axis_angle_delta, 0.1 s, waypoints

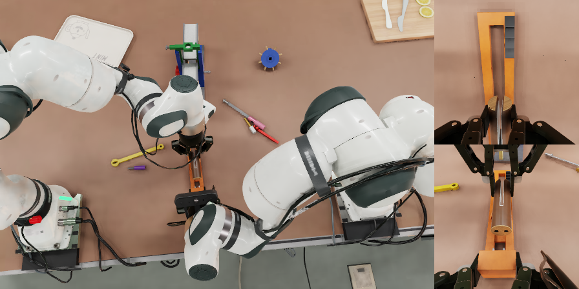R 0 32 29, 71 4 -71, 5 -100 0, 45. L 125 34 45, -23 1 -97, 4 -100 -1, 30. Camera -210 -24 1088, 33 -2 -94, -9 -100 -1

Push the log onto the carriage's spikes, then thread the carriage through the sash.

right position: 0.0 -0.1 0.0; rotation: -0.72 -0.69 -0.08 0.6; gripper: 0.4
left position: -0.1 0.4 -0.1; rotation: -0.25 -0.19 -0.95 0.6; gripper: 0.0
